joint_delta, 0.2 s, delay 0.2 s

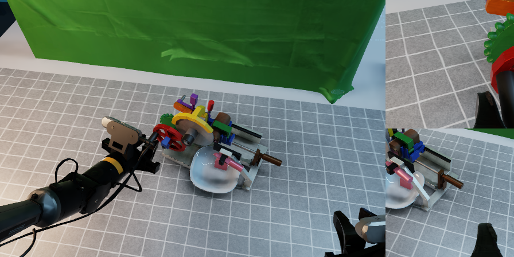R joints 14 45 -40 -2 32 3, 261 -229 236, 83 16 -53, 24 -97 8, 30. L joints -17 99 -43 1 -23 -2, 434 161 87, 83 -27 -49, -31 -95 0, 32. Camera 93 -7 661, 57 9 -82, 16 -99 0

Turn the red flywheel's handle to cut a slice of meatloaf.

R500500500500500500501 L503357585523570485501
